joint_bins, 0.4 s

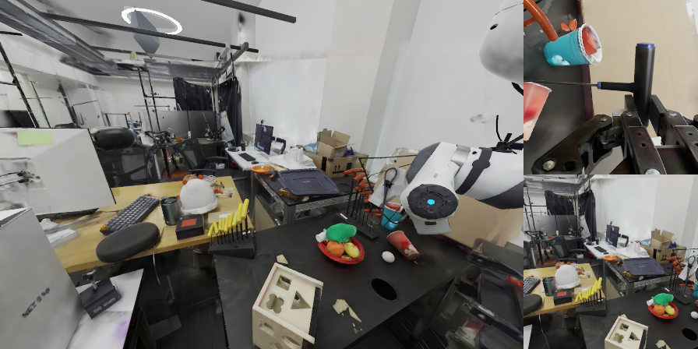R joints 2 20 -5 -151 -96 113 -84, 364 -228 278, 11 -92 -37, -24 -38 89, 15. Camera 325 529 564, 71 -61 -35, -65 -76 1

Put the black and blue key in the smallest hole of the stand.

120 155 122 145 111 132 140 0
